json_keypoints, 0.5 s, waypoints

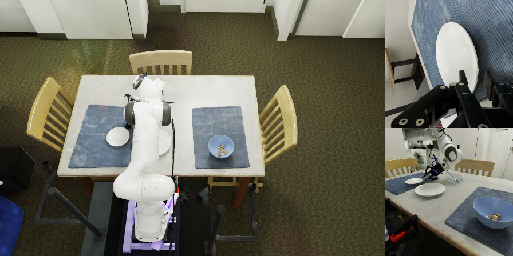R 513 205 38, -63 58 -52, 37 -36 -86, 26. Camera -462 -212 1563, 54 1 -84, 4 -100 1
{"arm": {"points": [589.2, 135.3, 100.3, 504.9, 213.1, 58.2, 521.8, 196.4, 18.7]}}

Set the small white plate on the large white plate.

{"arm": {"points": [586.7, 136.3, 78.0, 503.1, 213.9, 34.4, 521.0, 197.4, -4.9]}}
